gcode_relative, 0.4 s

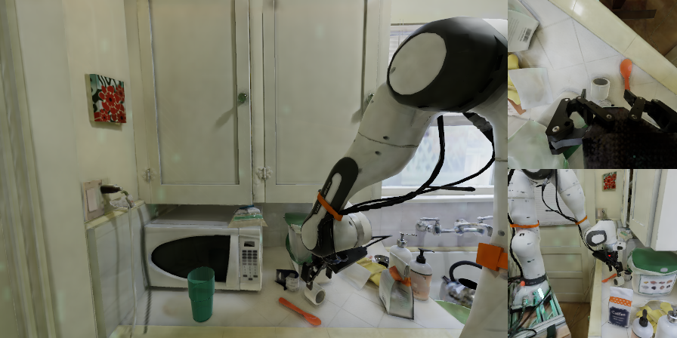R 448 -147 87, 17 -9 -98, 4 100 -9, 88. Camera 14 372 552, 85 -51 -11, -52 -86 -1

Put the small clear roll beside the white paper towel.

G91 G1 X10.2 Y-4.4 Z-24.1 A-2.1 B-8.3 C0.5 S88.0
